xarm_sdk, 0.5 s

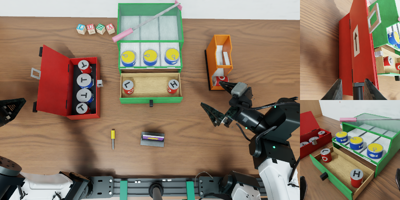R 277 -168 236, 66 73 -21, 74 -67 1, 94. L 266 447 173, 73 -45 -52, 2 -74 67, 25. Camera 72 39 785, 32 -2 -95, 0 -100 3
right.set_servo_cartesian([276.7, -167.5, 235.5, 177.5, -78.2, 50.4])
right.set_gripper_position(847)
left.set_servo_cartesian([266.2, 446.6, 173.4, 127.5, -32.0, 36.0])
left.set_gripper_position(224)

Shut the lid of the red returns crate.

right.set_servo_cartesian([276.8, -167.7, 235.6, 177.5, -78.1, 50.3])
right.set_gripper_position(849)
left.set_servo_cartesian([266.8, 441.2, 174.2, 125.7, -31.9, 36.9])
left.set_gripper_position(219)
